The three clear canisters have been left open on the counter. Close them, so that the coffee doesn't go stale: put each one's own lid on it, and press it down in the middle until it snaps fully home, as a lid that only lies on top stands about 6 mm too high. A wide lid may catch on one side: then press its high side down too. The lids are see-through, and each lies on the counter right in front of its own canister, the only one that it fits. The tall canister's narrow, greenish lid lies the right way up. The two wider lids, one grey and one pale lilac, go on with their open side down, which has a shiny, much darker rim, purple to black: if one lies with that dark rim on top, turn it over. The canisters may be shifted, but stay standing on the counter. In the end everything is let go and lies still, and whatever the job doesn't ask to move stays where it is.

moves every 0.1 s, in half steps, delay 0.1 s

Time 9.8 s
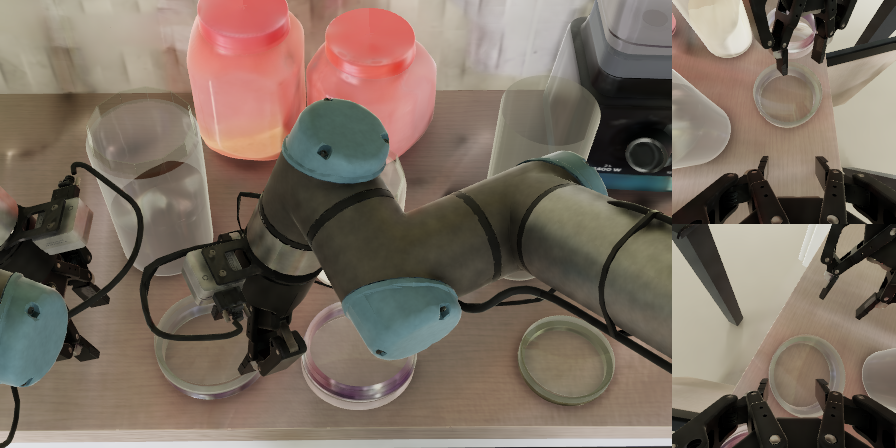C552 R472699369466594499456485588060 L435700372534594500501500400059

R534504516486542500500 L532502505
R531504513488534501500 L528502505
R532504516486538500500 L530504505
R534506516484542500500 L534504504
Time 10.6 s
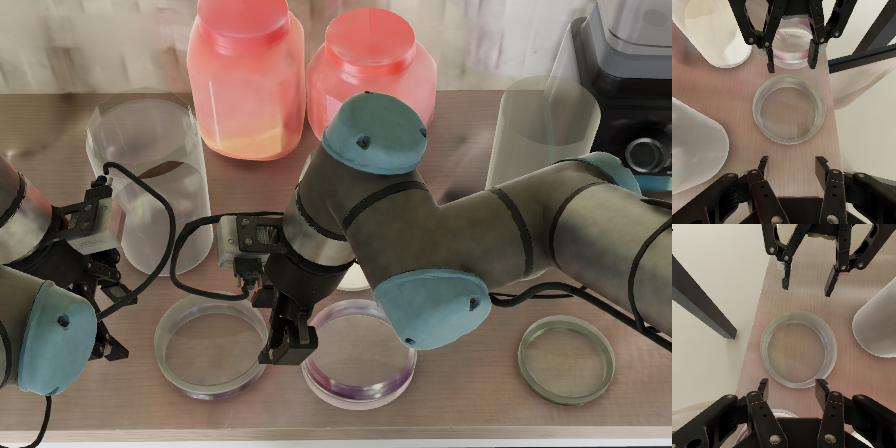C552 R479701373466594500486495599060 L443701372534594500501500400059

R519514510490526499500 L524514505
R510524505494516499500 L518524504
R502534502496508500500 L514536504
R496544500 L512544501
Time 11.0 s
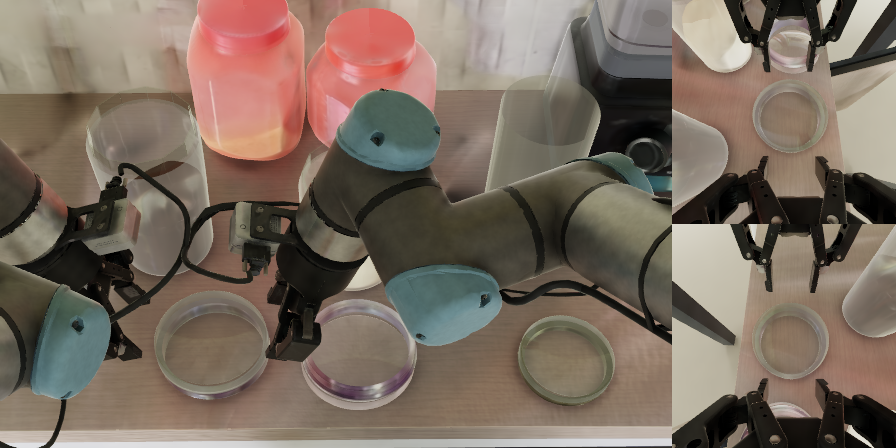C552 R481702374466594500498499600060 L446702373534594500501500400059

R494548499 L512548499
R492548499 L512548499
R486536496 L516536500
R482524498 L520526500
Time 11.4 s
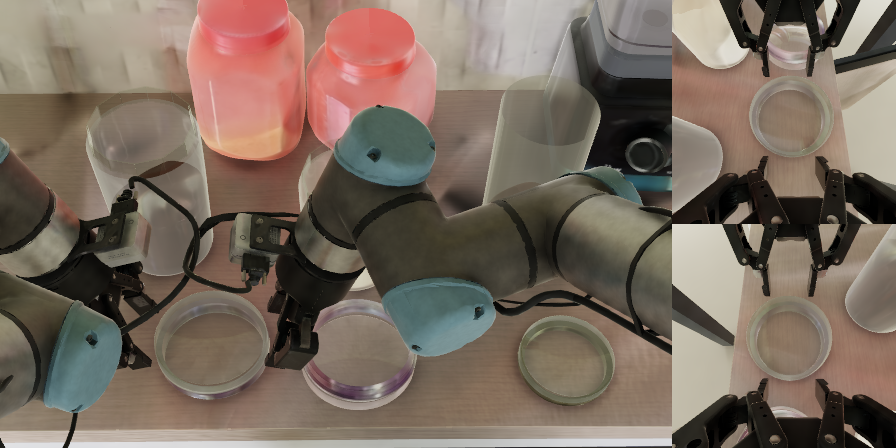C552 R481707374466594500499500600060 L447707373534594500501500400059

R480514498 L520516500
R482508498 L518510500
R486498500 L514502500
R490492499 L510496499
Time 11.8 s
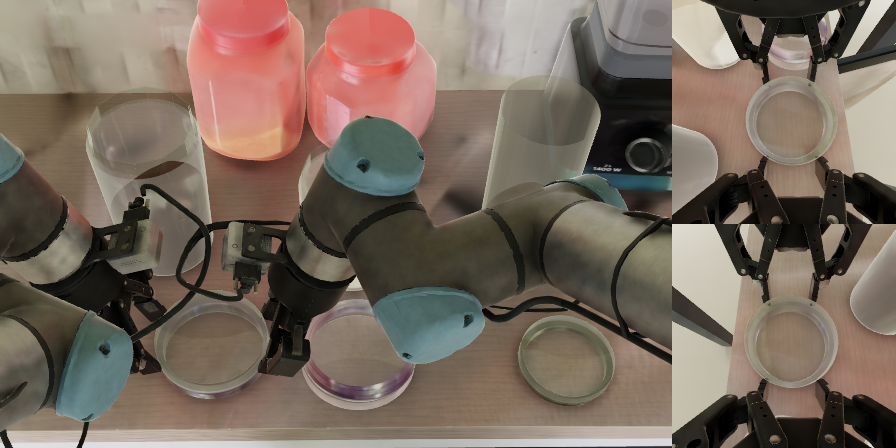C552 R479710374466594499499500600060 L449709373534594500501500400059

R488480499500500502500 L506484499500500498500
R484468498501500506500 L502472498501500494500
R482458498501500508500 L498460500501500492500
R478448500501500510500 L496452500501500490500
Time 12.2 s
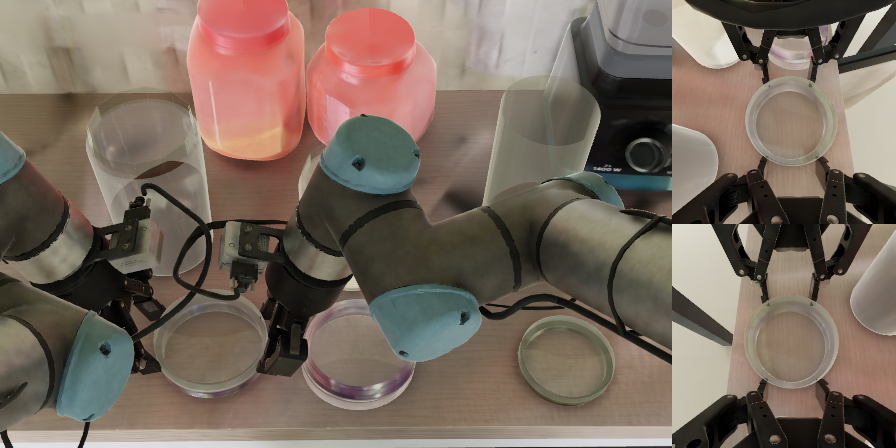C552 R478709374466594499499501600060 L449708373534594501502500400060

R478444500501500510500 L496448500499502490500
R478444500501500510500 L496448500499502490500
R480450500501500510500 L498454500499502490500
R480450500501500510500 L498454500501502490500
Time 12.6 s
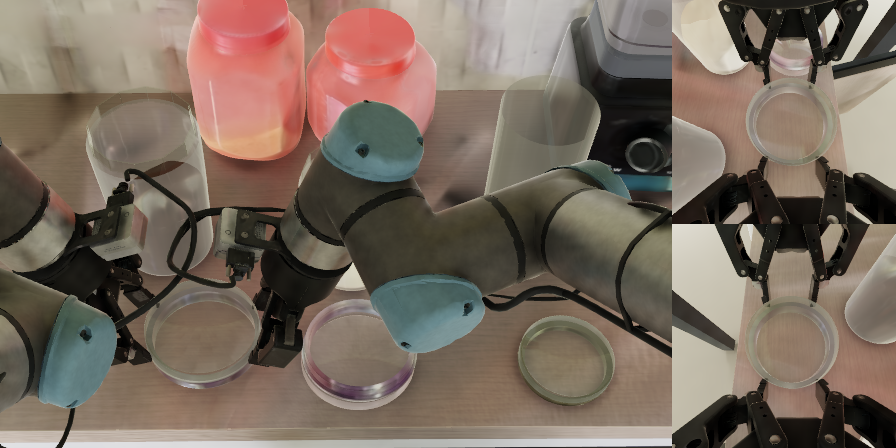C552 R477704374464593499499501600060 L447703373537593500502500400060

R480448500501498510500 L496454500501500490500
R478446500501498510500 L496452500501500490500
R478444500501498510500 L496450500501500490500
R478442500501500512500 L494448499499502490500
